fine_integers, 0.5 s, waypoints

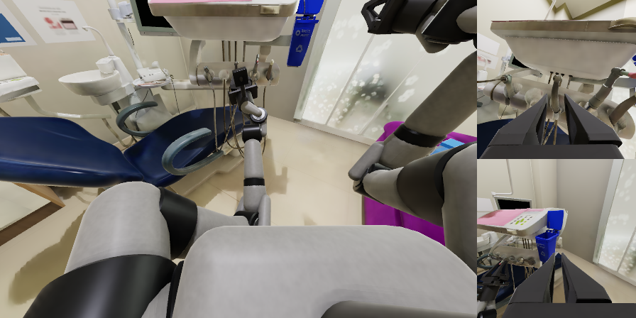R 533 -249 1040, 97 25 8, 25 -97 0, 11. L 632 57 877, 83 22 51, 11 -97 24, 29. Base. Camera 65 59 1017, 70 -1 -72, -1 -100 0
53276,-24933,103959,-19990,-2506,-21660,1098,63185,5673,87714,14848,4099,27122,2891,0,0,0

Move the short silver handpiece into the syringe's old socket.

53284,-24927,103969,-19982,-2507,-21659,1214,64622,6020,88677,14898,4079,27047,0,0,0,11
